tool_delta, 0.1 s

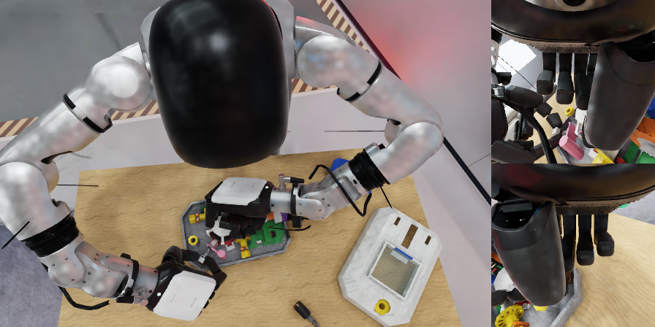R -93 677 67, 4 82 58, 88 24 -41, 11, tips 5 100 211, -9 155 198, -14 78 131, -32 80 122, -51 87 115. L -51 657 135, -14 97 -21, 84 0 -54, 42, tips -55 -83 192, -71 -178 185, -50 -79 119, -66 -79 108, -83 -84 96. Camera 895, 0 92 40, 100 0 0

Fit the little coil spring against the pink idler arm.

R499501500500500500508t500499500i500502500m500500500r500500500 L500500500500500500478t500500500i500499500r500500500l500500500
